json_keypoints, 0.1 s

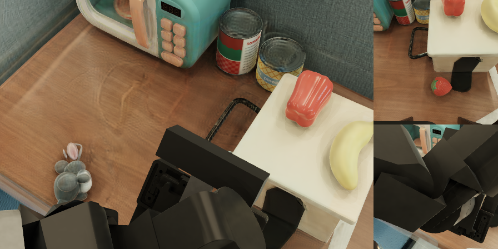R 200 -83 65, 72 6 -69, 4 -100 -4, 68. Camera 28 -185 597, 47 31 -83, 55 -84 0
{"arm": {"points": [113.9, -89.7, 148.0, 198.4, -39.0, 66.6, 201.7, -126.4, 62.7]}}

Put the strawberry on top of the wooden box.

{"arm": {"points": [117.6, -94.6, 148.7, 204.7, -45.6, 69.1, 209.5, -132.8, 68.6]}}
